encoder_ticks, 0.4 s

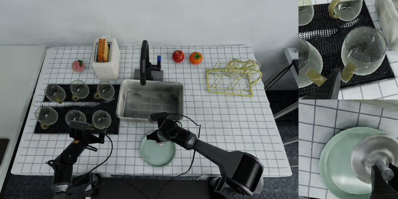R joints 55 94 -69 -5 61 48, 203 -34 115, 11 6 -99, 20 -98 -4, 13. L joints 15 42 -21 -37 33 47, 226 282 146, 71 -14 -69, -17 -99 2, 100. Camera 9 -1 937, 42 3 -91, 3 -100 -2
2669,3122,1264,1996,2741,2592,13,2216,2528,1808,1627,2426,2583,100

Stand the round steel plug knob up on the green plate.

2724,3158,1319,1987,2674,2627,0,2241,2580,1777,1598,2453,2654,100
